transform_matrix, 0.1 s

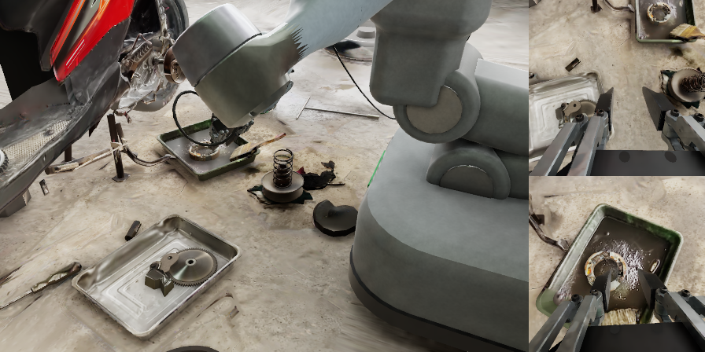R 592 -236 133, 56 -1 -83, -2 -100 0, 37. L 383 115 269, 49 -27 -83, -48 -88 0, 37. Camera -90 954 833, 33 -76 -56, -92 -40 0
right matrix: 0.830 -0.023 0.557 0.592 -0.019 -1.000 -0.014 -0.236 0.557 0.001 -0.830 0.133; gripper: 0.037
left matrix: 0.725 -0.484 0.490 0.383 -0.400 -0.875 -0.273 0.115 0.561 0.002 -0.828 0.269; gripper: 0.037

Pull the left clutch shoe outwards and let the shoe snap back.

right matrix: 0.832 -0.018 0.555 0.588 -0.015 -1.000 -0.011 -0.235 0.555 0.000 -0.832 0.136
left matrix: 0.725 -0.484 0.490 0.382 -0.400 -0.875 -0.273 0.116 0.561 0.002 -0.828 0.268; gripper: 0.038
